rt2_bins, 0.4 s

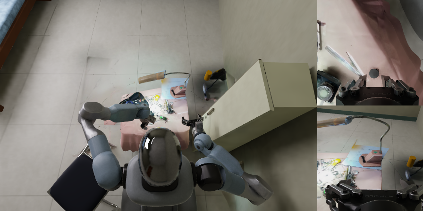R 437 -231 228, 83 7 -55, 11 -99 5, 104. L 427 93 25, 1 0 -100, -87 49 -1, 33. Camera -95 11 1386, 47 -2 -88, -2 -100 1

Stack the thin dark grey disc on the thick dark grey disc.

0 128 128 128 128 128 128 0 127 127 119 128 128 128 172
